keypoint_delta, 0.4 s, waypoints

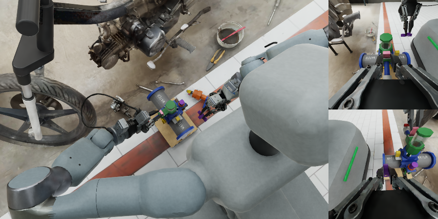R 163 1112 258, -57 71 -42, -59 2 81, 14. L -21 1091 264, 71 50 49, 57 -2 -82, 19. Camera 1376, 0 97 25, 100 0 0

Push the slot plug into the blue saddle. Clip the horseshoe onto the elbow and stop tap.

R500500500492501512508500489 L500510500489501516511500485
